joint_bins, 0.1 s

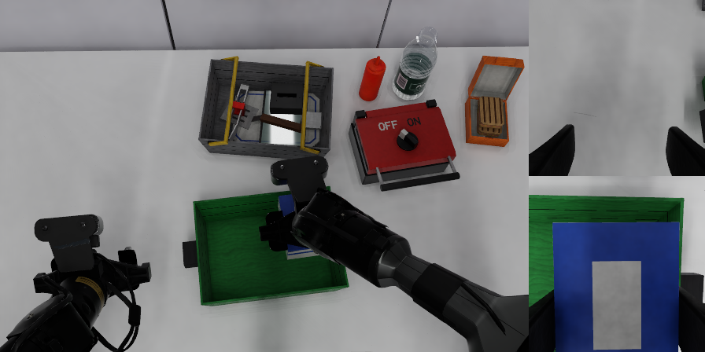R joints 48 107 -75 -16 51 46, 313 -39 117, 34 4 -94, 15 -99 1, 68. L joints -29 63 -27 40 32 -65, 254 247 149, 61 6 -79, 10 -100 0, 59. Camera 17 24 924, 43 0 -90, 0 -100 0

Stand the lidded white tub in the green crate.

130 132 128 125 125 134 157 128 128 128 128 128 128 153
